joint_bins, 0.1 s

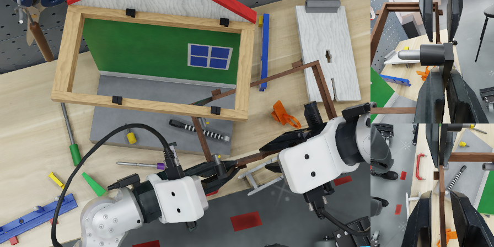R joints -22 -59 21 -29 3 15 53, 213 -78 159, 15 67 -73, 94 12 31, 19. L joints -21 21 -20 12 0 -28 -54, 215 -26 141, 17 -97 -17, -94 -11 -31, 5. Camera 116 59 791, 26 -6 -96, -24 -97 0

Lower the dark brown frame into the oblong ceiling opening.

127 130 131 129 126 128 127 57 128 128 128 128 128 128 128 0
